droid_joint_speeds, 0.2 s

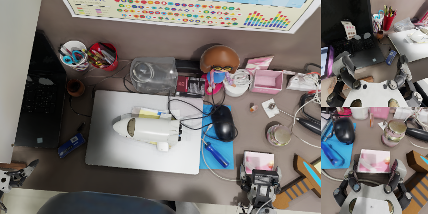R joints -136 -80 110 -122 -75 -9 6, 280 -366 21, 90 -3 -43, 0 -100 7, 102. L joints 146 -83 -123 -131 66 -33 4, 255 351 150, 94 -23 -26, -25 -97 -2, 120. Camera 203 -59 1029, 23 2 -97, 9 -100 0

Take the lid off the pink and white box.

[0.00, 0.00, 0.00, 0.00, 0.00, 0.00, 0.00, 0.01, 0.00, 0.00, 0.00, 0.00, 0.00, 0.00, 0.00, 0.00]
